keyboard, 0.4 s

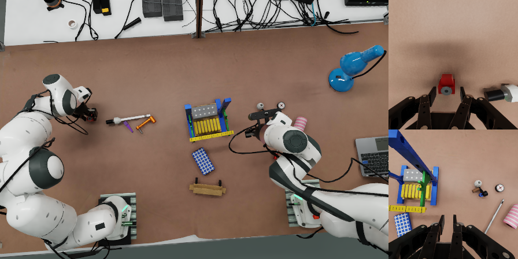R 275 956 136, -6 97 25, 98 0 22, 22. L -590 1169 227, 2 96 -28, 100 -1 3, 55. Camera 1203, 0 99 14, 100 0 0

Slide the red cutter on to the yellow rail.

R> x1
